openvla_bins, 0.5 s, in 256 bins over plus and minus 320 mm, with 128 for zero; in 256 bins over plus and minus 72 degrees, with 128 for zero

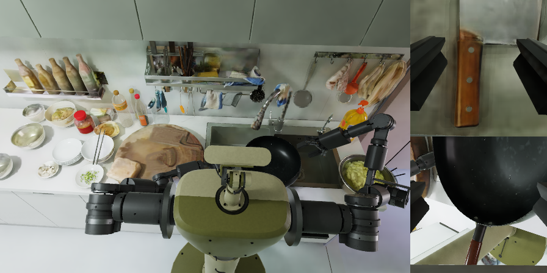R 466 71 1194, -65 39 66, 75 48 45, 78. L 124 203 1519, 26 33 91, 96 -18 -21, 53. Camera 1392, -1 -63 -78

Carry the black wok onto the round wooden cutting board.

126 124 130 136 125 122 255 119 105 83 126 132 126 179
